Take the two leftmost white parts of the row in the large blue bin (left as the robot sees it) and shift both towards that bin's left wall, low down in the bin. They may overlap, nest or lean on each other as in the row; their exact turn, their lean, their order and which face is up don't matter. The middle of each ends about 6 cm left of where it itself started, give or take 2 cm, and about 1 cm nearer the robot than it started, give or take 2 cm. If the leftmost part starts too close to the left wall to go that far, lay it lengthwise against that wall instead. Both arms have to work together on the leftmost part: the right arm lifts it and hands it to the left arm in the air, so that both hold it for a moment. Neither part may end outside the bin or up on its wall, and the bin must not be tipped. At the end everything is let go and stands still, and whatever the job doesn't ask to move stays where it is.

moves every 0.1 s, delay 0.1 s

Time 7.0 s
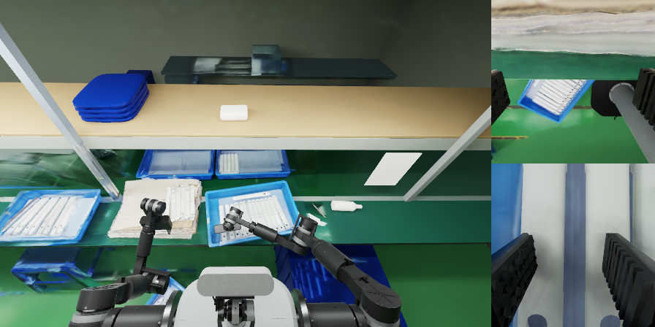C547 R477806401491590542598501520040e567738351 L386793386501600499600499504080e387774319

R501489500
R500490501
R495492500502500503500
R491491499502500506500
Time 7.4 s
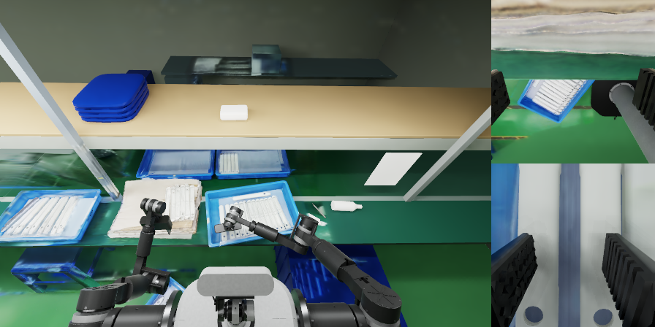C547 R478805401492591541598500519040e568738351 L386793386501600499600499504080e387774319

R491491498502500506500
R491490499503501506500
R490490498502500507500
R493494498501500505500
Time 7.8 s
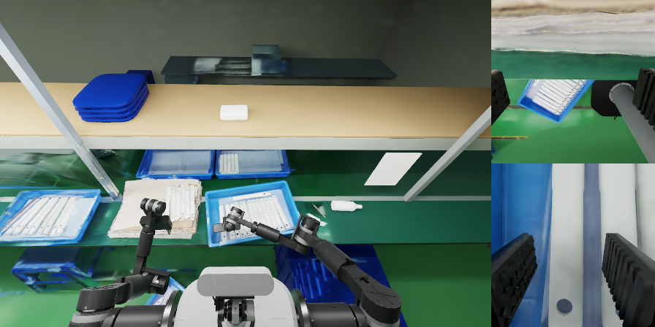C547 R473800400483588545598509519040e570739352 L386793386501600499600499504080e387774319

R499498500
hold
hold
hold
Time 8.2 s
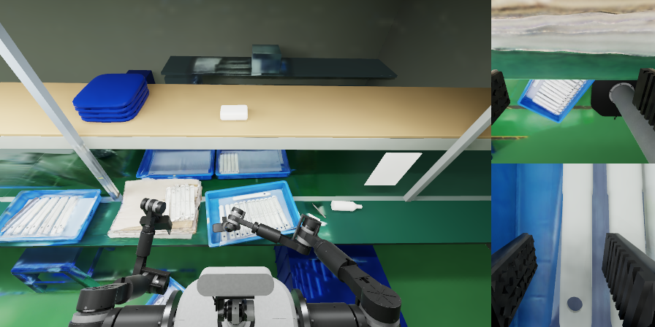C547 R472799400480587545597512519040e571739351 L386793386501600499600499504080e387774319

hold
R499506499
R498512499
R498509499
R499509499500501500500
R498512499500502500500
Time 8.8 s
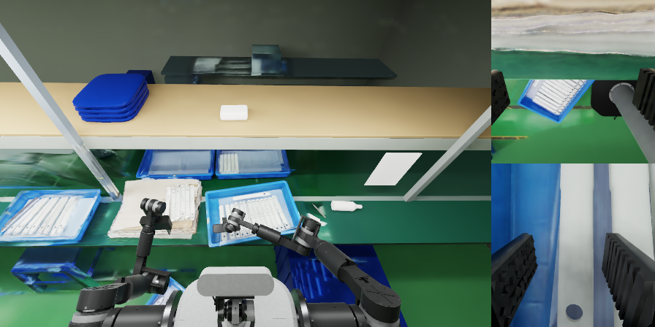C547 R472801401480587545597513518040e571740351 L386793386501600499600499504080e387774319

R499509499 Le508500501
R499508499 Le509500500
R500511499
R500513499
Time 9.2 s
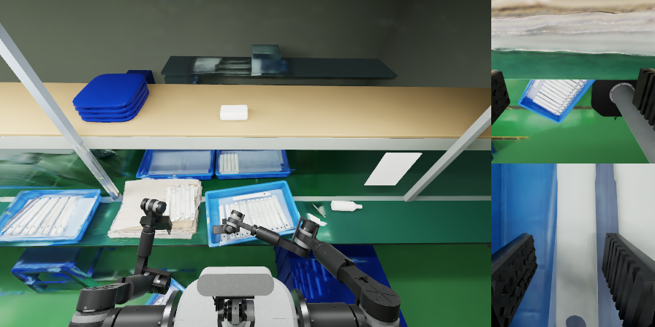C547 R471806401481587546598513517040e570742349 L386793386501600499600499504080e388774319

R500513499
R500507499500500500460
R500502499500500499460
R500500500500500500473
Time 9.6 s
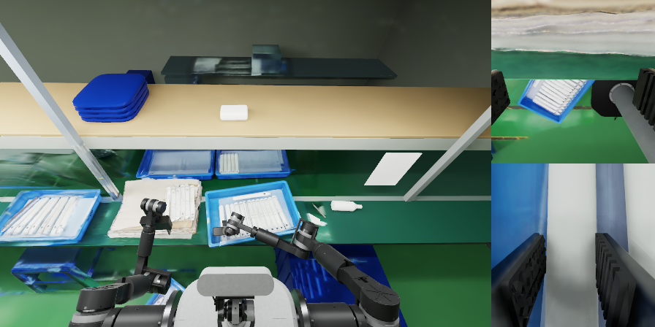C547 R471809400481587546598513517027e570743348 L386793386501600499600499504080e388774319

R499500500500500500474
R501500500500500500474
hold
R500496502 L500496500500500500470
R499491504 L500490501500500500470
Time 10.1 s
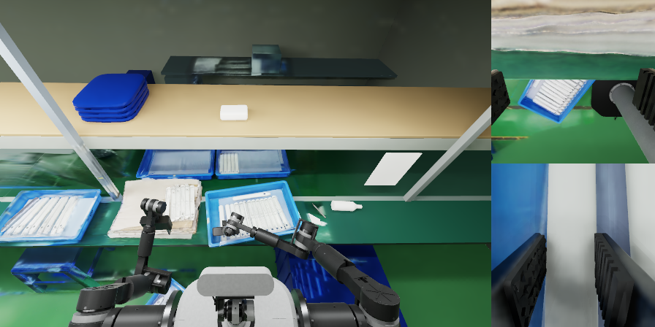C547 R471809400481587546598513517027e569743348 L386793386501600499600499504073e389774320

R499489503 L500487501500500500485e509495508
R500488502 L500486501e510495508
R500489502 L502486501
R500489502 L501485501
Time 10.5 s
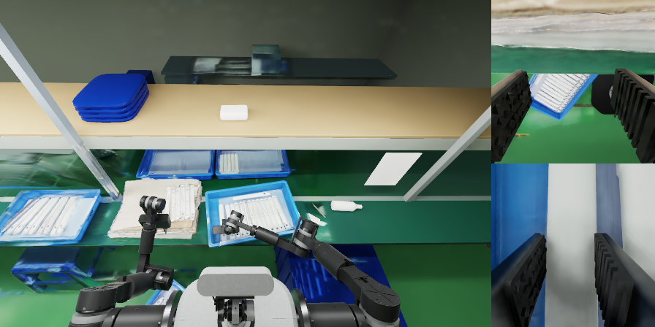C547 R471806401481587546598512517027e569742349 L386788386501600498600500504051e391772323

R500488502 L500485501
R499492501 L500491501
R500493502 L500491501
R500491501 L501488500
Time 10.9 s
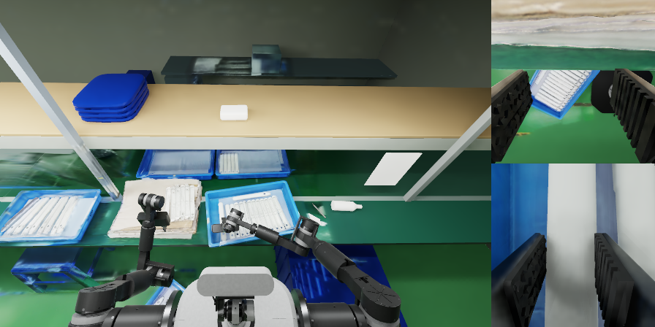C547 R471802401481587546598513517027e569740350 L386783386500600498600500504051e392770326

R499489501 L501486501
R500488501 L500485501
R500488502 L500485501e507493509
R500493502 L500491501e508496505
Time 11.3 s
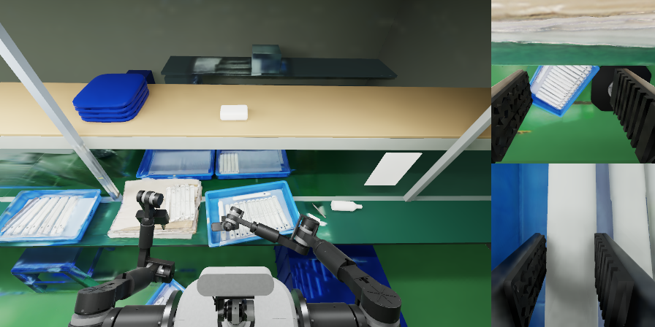C547 R471798401481587546598513517027e569739351 L386778386500600498600500504051e392768329

R500498501 L502497501
L501500501
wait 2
L504500505e501499501
L516498518503501500500e502495507
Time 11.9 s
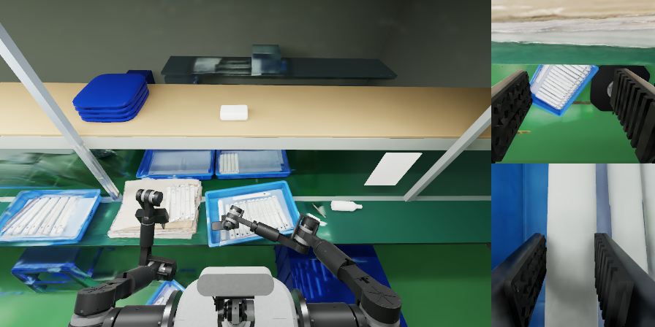C547 R471797402481587546598513517027e569738352 L386776386501600499600499504051e394766331

L534496534505502501500e504489513
L552495546505503501500e506483521
L566495552506503501500e508477525
L577496552507503500500e510473528
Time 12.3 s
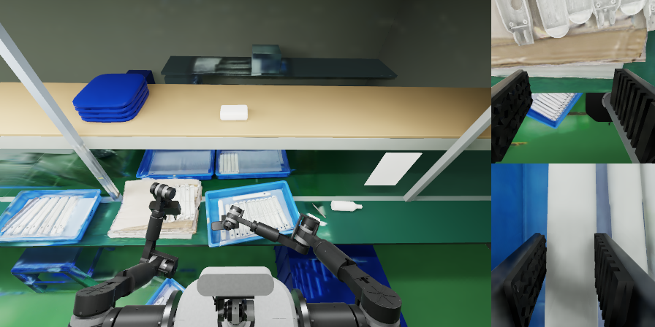C547 R471797402481587546598513517027e569738352 L403775403500600506600499502051e396761337

L584498546506502500500e511470529
L585502537505499501500e512466529
L581507529505498501500e513465527
L570510523505496501500e514466524
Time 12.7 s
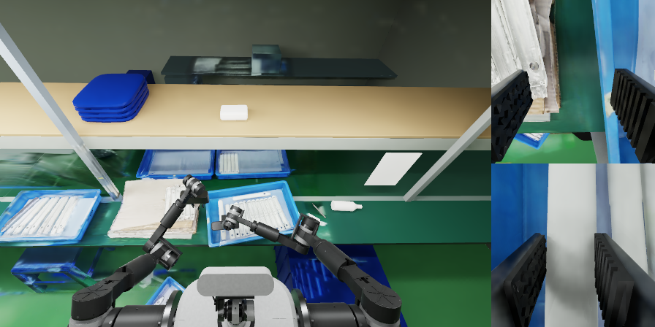C547 R471797402481587546598513517027e569738352 L439776422501599515600498503051e400749348

L556513517504494502500e513467521
L544514514504493502500e513469518
L531513512503493502500e511474514
L519510509502495502500e509480510
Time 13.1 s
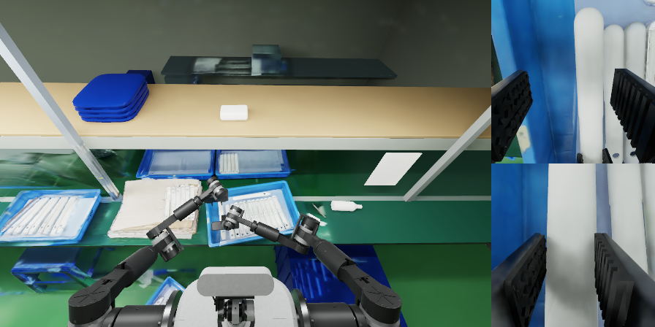C547 R471797402481587546598513517027e569738352 L462782429498598520599499513051e405736356

L510504506502497501500e504488505
L503501502e501496502
hold
hold
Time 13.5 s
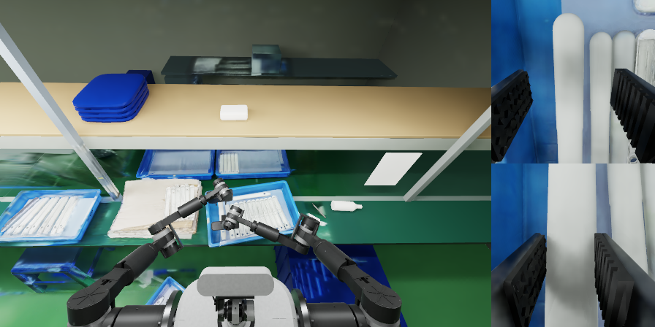C547 R471797402481587546598513517027e569738352 L466784431496598522599500517051e407731359

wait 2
R501487501e500494504
R502462501e501484510
R502456502e501482511
R501477502e500490505
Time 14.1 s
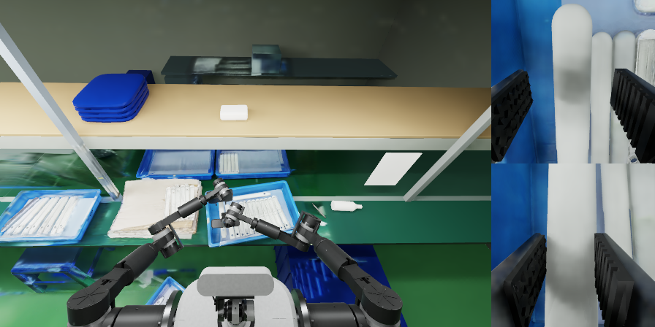C547 R471787402481587545598512517027e569735354 L466784431496598521599500517051e407731359

R500494501
hold
hold
hold
L500500500500500500460
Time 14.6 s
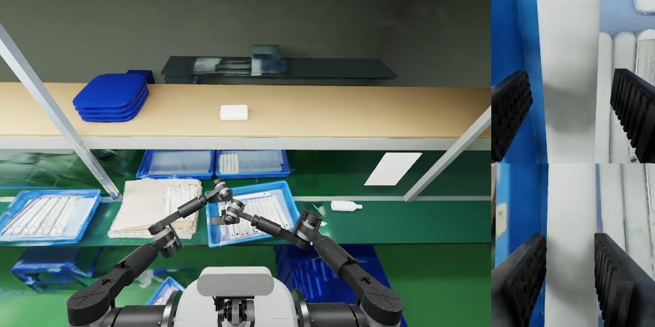C547 R471783402480587546598513517027e570732355 L466784431496598521599500517051e407731359

L500500500500500500460
L500500500500500500466
L499500500500500500474
L500500500500500500474
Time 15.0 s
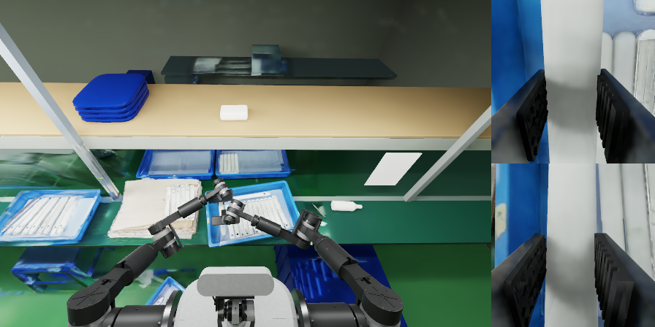C547 R471783402481587546598513517027e570732355 L466784431496598521598500517026e407731359

L500500500500500500474
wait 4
R500500500500500500521
R500500500500500500521
R500500500500500500514
hold
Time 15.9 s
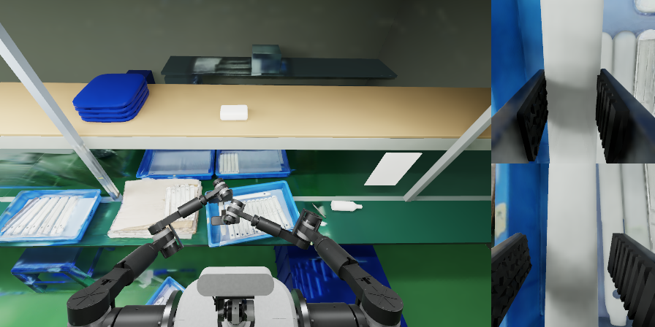C547 R471783402481587546598513517047e570732355 L466784431496598521598500517026e407731359

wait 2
R500494499
R501488498
R501486497
R500485497
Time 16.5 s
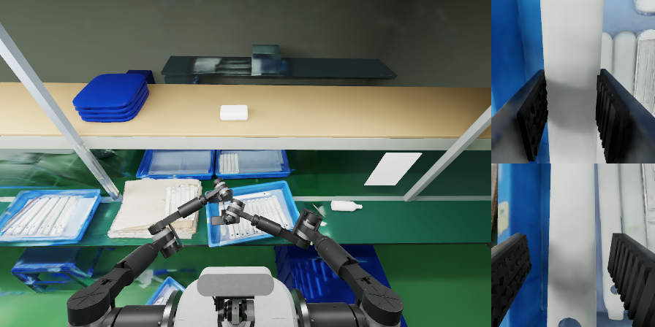C547 R472781401481587546598512517047e570732356 L466784431496598521598500517026e407731359

R500486498
R500488498
R500494499
hold
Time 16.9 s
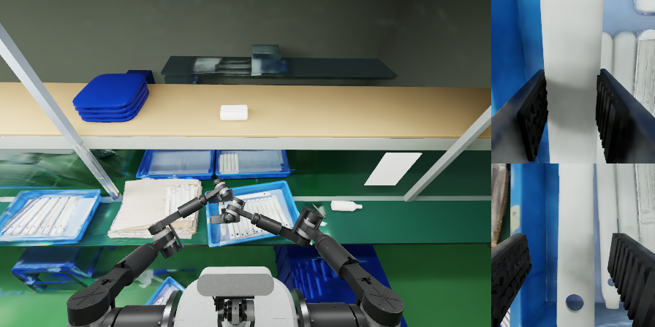C547 R472776400481587546598512517047e570730356 L466784431496598521598500517026e407731359

hold
hold
R507500501e506500502
R525499504498501500500e523502505
R549498507496503501500e545503509
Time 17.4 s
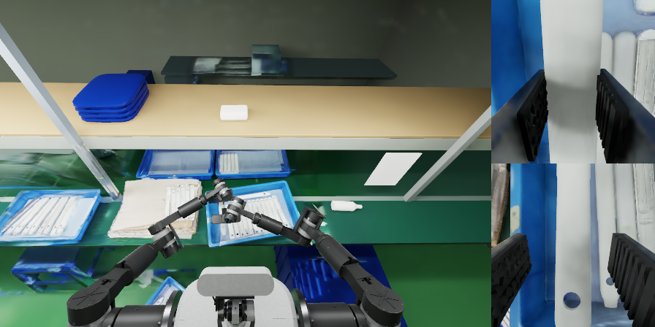C547 R472776400481587546598513517047e571730357 L466784431496598521598500517026e407731359

R570496507495504502500e566503509
R586493504496503501500e580500506
R591491498496503500500e584497500
R590491492497503499500e581493494
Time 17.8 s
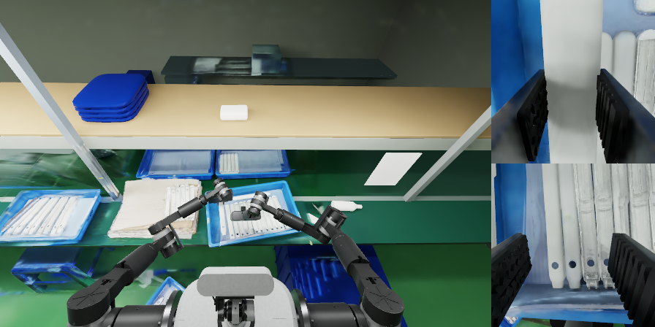C547 R502773400480590539598516513047e598730360 L466784431496598521598500517026e407731359

R582490488497502498500e573491490
R565492487498502498500e557491489
R540494492e535494492
R517498498e514497496
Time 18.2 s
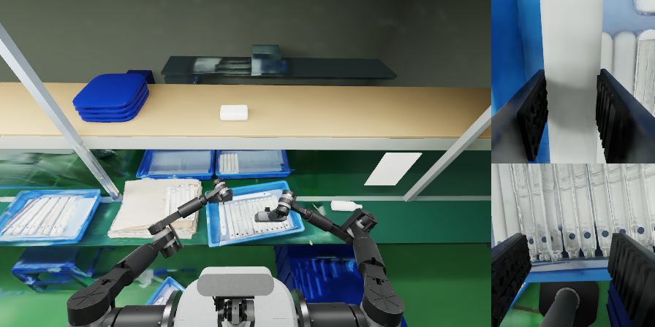C547 R532769396483592536598515510047e625727358 L466784431496598521598500517026e407731359

R504500499
hold
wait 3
L495513500499500504490e506500499
L483540497497499515490e518502497
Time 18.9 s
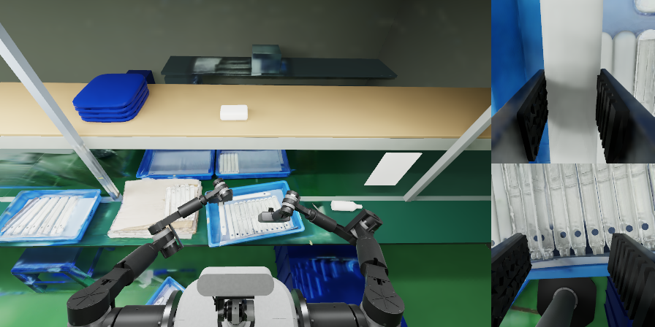C547 R535769396483592536599514509047e628727357 L466785432495598521598501517026e408731359

L473556493496498522490e528502495
L478544492497499518490e524502495
L491518496499500508490e511501497
L499503499
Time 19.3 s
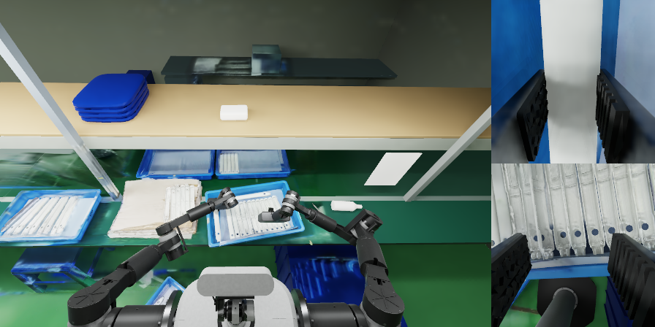C547 R535769396483592536599514509047e628727357 L457803429472594516595525519026e415732357

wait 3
L499504499
L498509497
L498510497
L498511497e506517489
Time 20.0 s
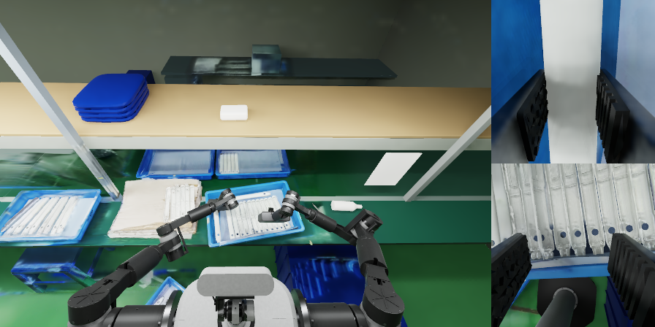C547 R535769396483592536599514509047e628727357 L457804429471594517595526518026e416733356

L499509497e509518488
L503510495
L503505498499499500514
L503501500500500500510
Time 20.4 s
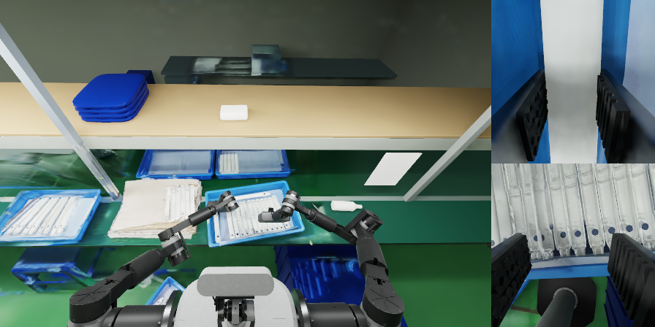C547 R535769396483592536599514509047e628727357 L456808428471594517595526519029e417738354

L503501499500500500505e504504497
L500501500e503503497
L503496499
L503491500
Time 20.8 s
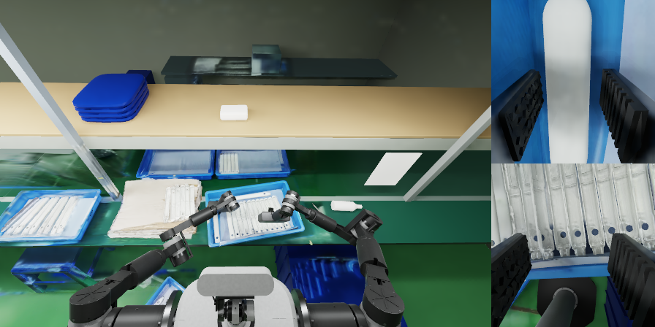C547 R535769396483592536599514509047e628727357 L457808428471594517595526519037e419738353

L504488501
L504486501
L504486501
L505486501
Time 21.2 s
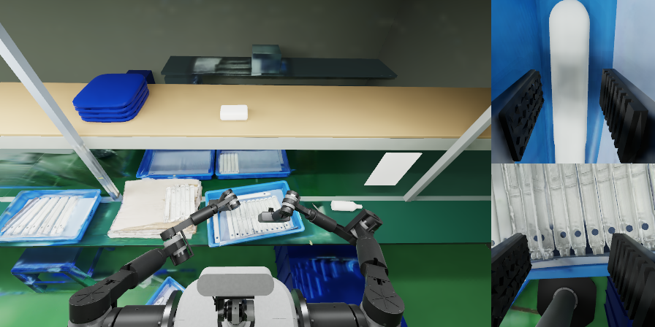C547 R535769396483592536599514509047e628727357 L458804428470594516595526519037e420737354

L504490501
L502495501
hold
hold
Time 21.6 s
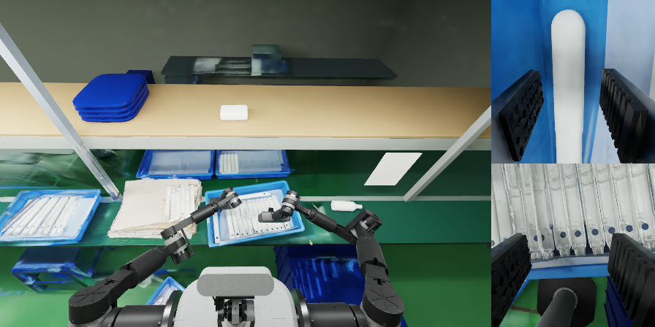C547 R535769396483592536599514509047e628727357 L459800428471594517595526519037e421735354

hold
L503500499501500499500e498503499
L513500495505500498500e495510496
L524501488509501496500e493518492
L533503477511502494500e490525488
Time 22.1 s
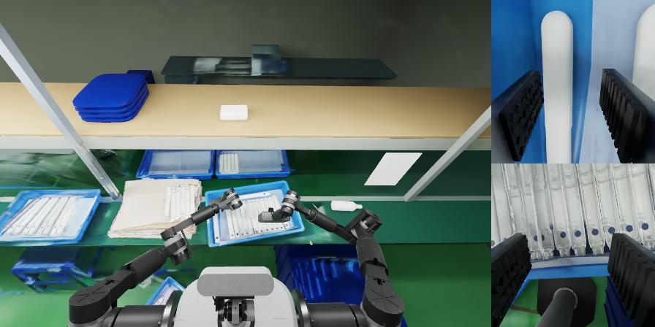C547 R535769396483592536599514509047e628727357 L462799428472594520595524520037e420736354

L539505466511502492500e489527486
L542505457510503490500e490527485
L537505454507503490500e491525485
L529504458504503491500e493520486
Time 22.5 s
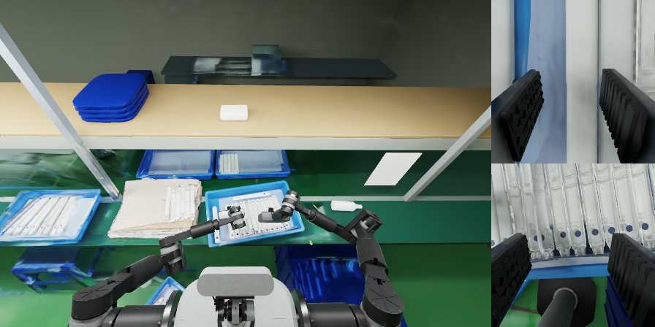C547 R535769396483592536599514509047e628727357 L481799414485591538598507521037e416748348

L518503472502502494500e496513491
L508503486e497502499
L502502496e496494506
Le496492508
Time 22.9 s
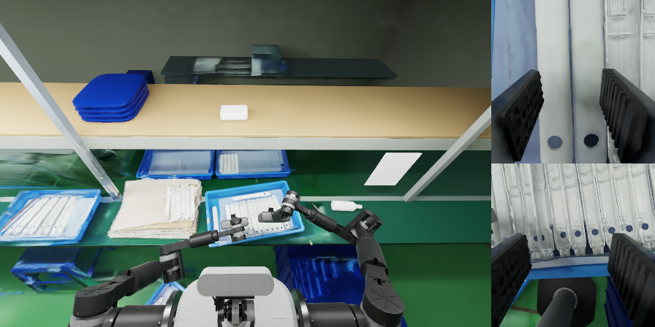C547 R535769396483592536599514509047e628727357 L487800404492591541598500519037e415755343

Le496491509
Le496491509
L500506500500500500483
L500511500500500500483
L499513499500500501493e508516483
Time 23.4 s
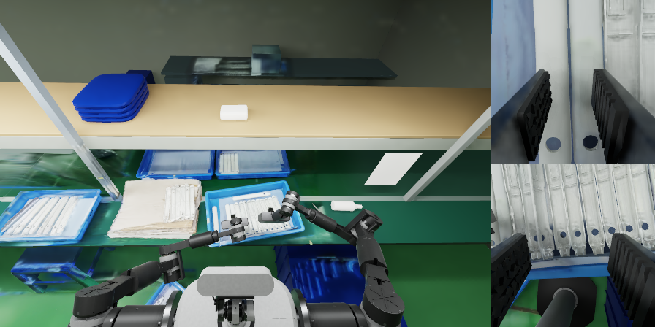C547 R535769396483592536599514509047e628727357 L487801404493591541598500519026e415755342

L499513499e511519478
L502511496
L501507497
L500504499e507510487
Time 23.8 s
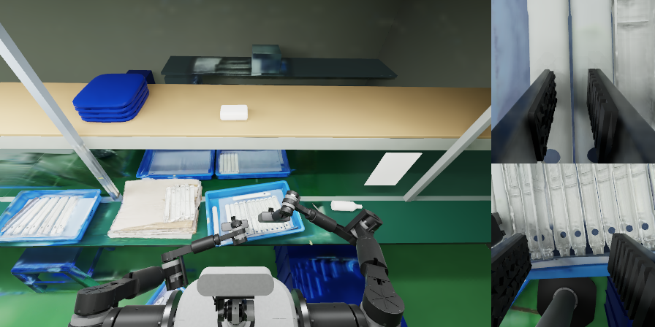C547 R535769396483592536599514509047e628727357 L487806404492591541598500519020e418761336

L500504500e510512484
L503506497
L501504498
L497503498
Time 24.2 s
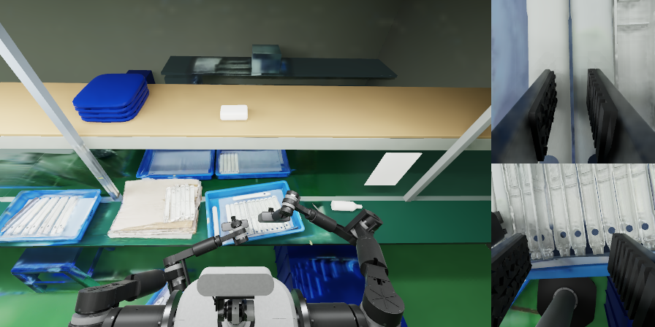C547 R535769396483592536599514509047e628727357 L487806405492590542598500519020e421763332

L494502498e501509489
L493502498499500500511e501510488
L494503496499500499511
L494502498500500500516
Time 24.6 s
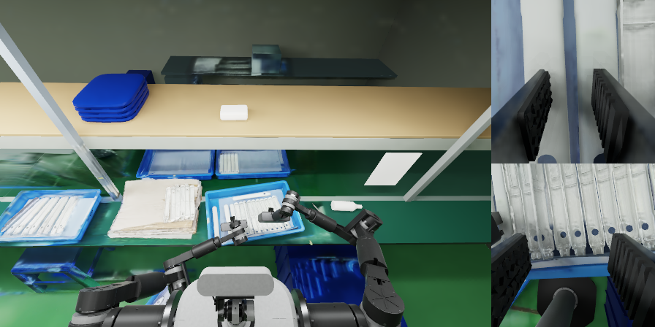C547 R535769396483592536599514509047e628727357 L486806404493590542598499518028e421765330

L492502498500500500512
L495502499500500500515
L498502499499500500512e502503495
L499502499499500500505e503502496
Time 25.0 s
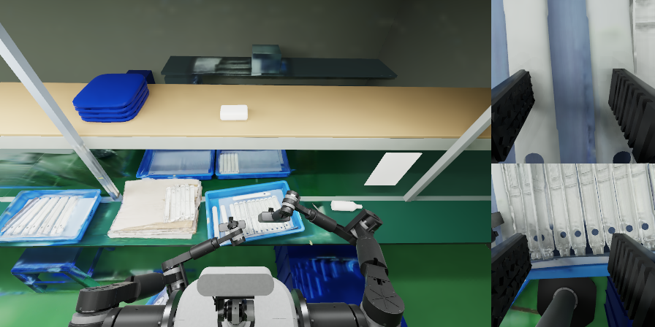C547 R535769396483592536599514509047e628727357 L484806404493590542598499518048e419766329

L500502499
hold
L499502499
L499501499
L499500499
L499495499
L500489500
